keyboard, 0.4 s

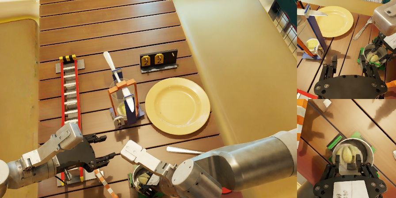R -3 731 158, -39 89 23, 54 2 84, 32. L -113 636 218, 76 47 44, 49 1 -87, 45. Camera 809, 0 87 50, 100 0 0

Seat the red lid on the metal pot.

R> d44 r41 w59 i3 e1 j4 x1 L> r1
